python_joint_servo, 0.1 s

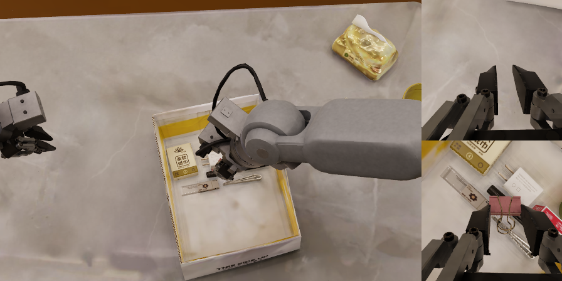R joints 16 68 -84 85 99 -41 18, 486 23 65, 19 23 -95, 78 -62 0, 31. L joints -54 -27 112 -88 -53 12 47, 489 331 214, 15 -39 -91, -94 -33 -1, 20. Camera 106 65 1064, 40 -2 -92, -5 -100 0
right.servo_j([0.277, 1.189, -1.460, 1.476, 1.724, -0.707, 0.317])
right.gripper.move(0.031)
left.servo_j([-0.942, -0.474, 1.959, -1.532, -0.928, 0.217, 0.822])
left.gripper.move(0.020)

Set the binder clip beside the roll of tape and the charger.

right.servo_j([0.240, 1.200, -1.399, 1.433, 1.880, -0.689, 0.489])
right.gripper.move(0.016)
left.gripper.move(0.019)
